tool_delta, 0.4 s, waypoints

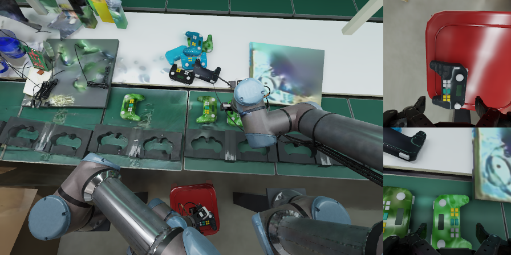R 209 681 327, 17 95 28, 99 -16 -5, 88. L 49 986 -178, 36 93 -11, -13 16 98, 88. Camera 757, 0 94 33, 100 0 0

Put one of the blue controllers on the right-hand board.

R639434488517491505500 L500500500500500500499
